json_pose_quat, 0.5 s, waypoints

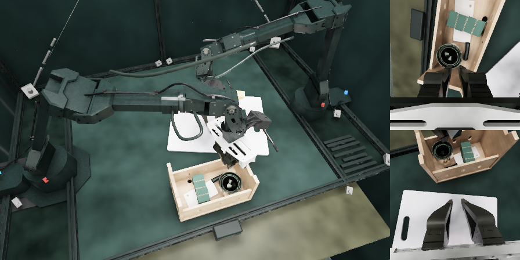R -41 -43 116, -65 13 -75, 22 97 -2, 20. L -192 -34 133, -16 -4 -99, 96 22 -16, 14. Camera -461 150 705, 56 -19 -81, -31 -95 1
{"right": {"position": [-0.041, -0.043, 0.116], "rotation": [0.354, -0.108, -0.929, -0.028], "gripper": 0.020}, "left": {"position": [-0.192, -0.034, 0.133], "rotation": [0.047, -0.620, -0.781, 0.066], "gripper": 0.014}}

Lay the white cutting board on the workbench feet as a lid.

{"right": {"position": [-0.035, -0.121, 0.090], "rotation": [0.230, -0.138, -0.963, -0.015], "gripper": 0.024}, "left": {"gripper": 0.013}}
